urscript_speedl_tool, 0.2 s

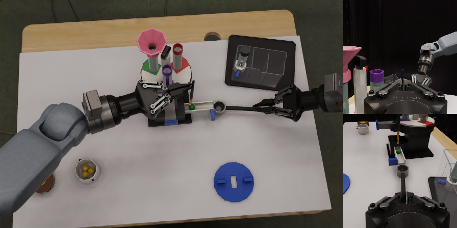R 223 1112 391, -79 60 7, 8 -1 100, 10. L 41 960 391, 93 10 35, 35 -1 -94, 5. Camera 1147, 0 95 32, 100 0 0

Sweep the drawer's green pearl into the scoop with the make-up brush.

speedl(in_tool([0.000, 0.000, 0.000, 0.00, 0.00, 0.00]), a=5) # right
rq_move(255) # right
speedl(in_tool([-0.008, -0.003, -0.021, 0.00, 0.00, 0.00]), a=5) # left
rq_move(255) # left
